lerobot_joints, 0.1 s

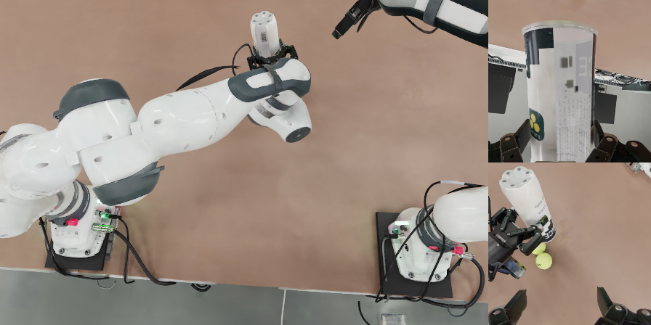R joints 9 -9 20 -120 15 122 -31, 471 -209 356, 9 23 -97, 81 -58 -7, 85. L joints -94 43 33 -97 68 121 42, 501 -12 221, 94 24 -24, -29 94 -17, 75. Camera -160 24 1071, 31 1 -95, 7 -100 1
{"right_j1.pos": 8.7, "right_j2.pos": -8.7, "right_j3.pos": 20.1, "right_j4.pos": -119.6, "right_j5.pos": 14.8, "right_j6.pos": 122.1, "right_j7.pos": -30.5, "right_grip.pos": 99, "left_j1.pos": -93.6, "left_j2.pos": 43.4, "left_j3.pos": 33.3, "left_j4.pos": -96.9, "left_j5.pos": 67.9, "left_j6.pos": 121.3, "left_j7.pos": 41.5, "left_grip.pos": 87}

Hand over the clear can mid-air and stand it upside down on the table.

{"right_j1.pos": 9.9, "right_j2.pos": 4.7, "right_j3.pos": 24.2, "right_j4.pos": -101.7, "right_j5.pos": 2.7, "right_j6.pos": 112.4, "right_j7.pos": -14.7, "right_grip.pos": 100, "left_j1.pos": -95.3, "left_j2.pos": 46.5, "left_j3.pos": 36.9, "left_j4.pos": -97.5, "left_j5.pos": 81.1, "left_j6.pos": 127.8, "left_j7.pos": 36.8, "left_grip.pos": 40}
